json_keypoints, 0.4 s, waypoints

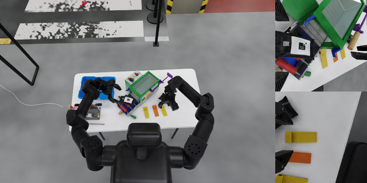R 453 -201 98, 0 -1 -100, -32 95 -1, 61. L 515 170 149, -7 -65 -76, -100 10 0, 107. Camera -93 15 1377, 47 1 -88, 1 -100 -1
{"right": {"points": [452.3, -200.1, 218.5, 465.8, -239.0, 98.7, 439.5, -162.4, 98.2]}, "left": {"points": [523.2, 248.0, 240.7, 452.0, 176.6, 149.7, 578.5, 164.3, 149.2]}}

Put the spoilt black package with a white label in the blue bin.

{"right": {"points": [452.4, -200.2, 218.5, 465.8, -238.9, 98.7, 439.5, -162.3, 98.3]}, "left": {"points": [521.3, 196.7, 185.6, 445.6, 142.0, 86.8, 570.9, 116.9, 87.4]}}
